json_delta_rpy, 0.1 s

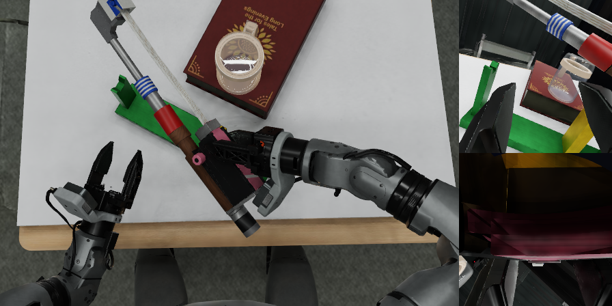R 276 -3 224, 28 87 -40, -43 49 76, 40. L 279 147 160, 93 -36 11, -37 -83 41, 52. Camera 125 -11 952, 18 -1 -98, -4 -100 0

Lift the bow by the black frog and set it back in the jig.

{"right": {"position": {"x": 0.9, "y": -1.3, "z": -1.1}, "rotation": {"roll": -3.0, "pitch": -2.4, "yaw": 1.4}, "grip": 0.00}, "left": {"grip": 0.63}}
